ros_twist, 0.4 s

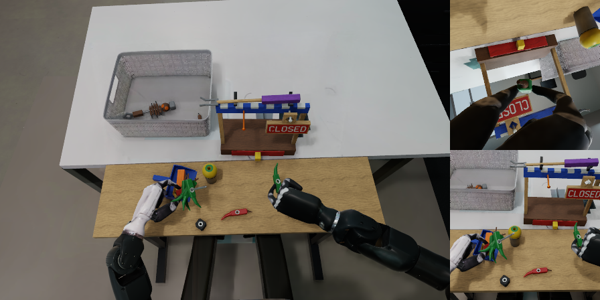R 401 -134 137, 83 23 -51, -10 96 27, 15, tips 3 94 165, 2 131 184, -10 96 122, -27 101 119, -48 106 117. L 413 134 95, 33 -81 -49, 93 17 33, 15, tips -4 107 162, -3 144 171, 7 109 114, 24 112 115, 42 111 114. Camera 146 -12 862, 45 2 -89, -4 -100 -4

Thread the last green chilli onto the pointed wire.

right_twist: {linear: {x: -0.049, y: 0.191, z: 0.118}, angular: {x: 0.32, y: -0.19, z: 0.21}}
right_gripper: {position: 0.000}
right_thumb: {thumb_x: 0.000, thumb_y: 0.000, thumb_z: 0.000}
right_index: {index_x: 0.000, index_y: 0.000, index_z: 0.000}
right_middle: {middle_x: 0.000, middle_y: 0.000, middle_z: 0.000}
right_ring: {ring_x: 0.000, ring_y: 0.000, ring_z: 0.000}
right_little: {little_x: 0.000, little_y: 0.000, little_z: 0.000}
left_twist: {linear: {x: 0.000, y: 0.000, z: 0.000}, angular: {x: 0.00, y: 0.00, z: 0.00}}
left_gripper: {position: 0.000}
left_thumb: {thumb_x: 0.000, thumb_y: 0.000, thumb_z: 0.000}
left_index: {index_x: 0.000, index_y: 0.000, index_z: 0.000}
left_middle: {middle_x: 0.000, middle_y: 0.000, middle_z: 0.000}
left_ring: {ring_x: 0.000, ring_y: 0.000, ring_z: 0.000}
left_little: {little_x: 0.000, little_y: 0.000, little_z: 0.000}
